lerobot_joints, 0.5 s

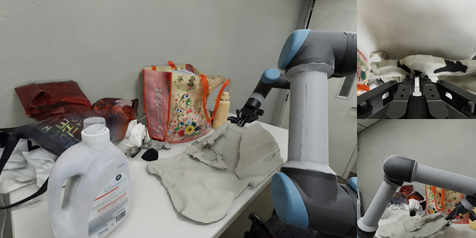R joints -229 -57 75 -66 -66 25, 526 -246 143, -8 72 -69, -99 -12 0, 7. Camera 27 569 446, 74 -59 -32, -60 -80 8
{"j1.pos": -228.9, "j2.pos": -57.1, "j3.pos": 74.8, "j4.pos": -66.5, "j5.pos": -65.7, "j6.pos": 25.3, "grip.pos": 8}

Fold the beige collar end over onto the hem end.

{"j1.pos": -221.8, "j2.pos": -73.3, "j3.pos": 83.5, "j4.pos": -72.5, "j5.pos": -67.3, "j6.pos": 35.9, "grip.pos": 0}
